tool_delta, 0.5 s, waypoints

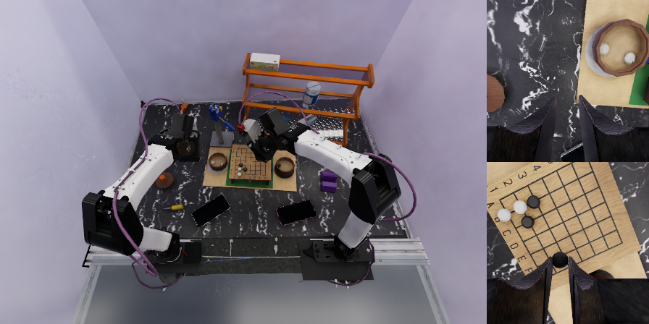R 30 714 447, -54 79 31, 49 0 87, 16. L -220 710 446, -1 84 55, 100 1 0, 21. Camera 845, -3 86 51, 100 4 0

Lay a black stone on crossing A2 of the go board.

R550439552551504436484 L496493502500497500499
